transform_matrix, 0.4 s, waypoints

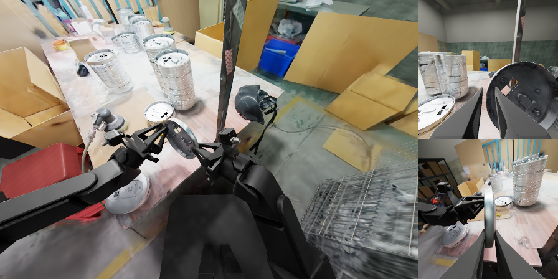R 363 64 166, 60 78 -17, 74 -62 -25, 17. L 432 176 168, 75 -63 18, -64 -77 0, 23. Base. Camera 215 27 461, 51 1 -86, -1 -100 -1
right matrix: 0.305 0.741 0.598 0.363 -0.023 -0.622 0.783 0.064 0.952 -0.253 -0.173 0.166; gripper: 0.017
left matrix: -0.136 -0.643 0.754 0.432 0.116 -0.766 -0.632 0.176 0.984 0.002 0.178 0.168; gripper: 0.023
base: 0.000 0.000 0.000

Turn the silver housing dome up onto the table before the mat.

right matrix: 0.256 0.743 0.619 0.365 0.002 -0.640 0.768 0.064 0.967 -0.196 -0.165 0.164; gripper: 0.003
left matrix: -0.136 -0.643 0.754 0.413 0.116 -0.766 -0.632 0.206 0.984 0.002 0.178 0.188; gripper: 0.024
base: 0.000 0.000 -0.002
